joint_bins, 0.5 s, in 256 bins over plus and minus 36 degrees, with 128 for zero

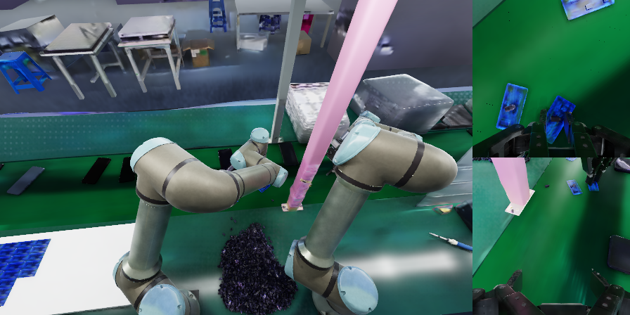R joints 54 -63 92 -91 -73 30, 530 -401 85, -18 52 -84, 94 34 0, 87. L joints 45 -57 95 -128 -91 -4, 543 -74 19, -1 1 -100, 64 77 0, 25. Camera -71 65 939, 64 -4 -77, -8 -100 -2

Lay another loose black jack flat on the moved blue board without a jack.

128 128 128 128 128 128 254 128 123 126 135 128 128 227
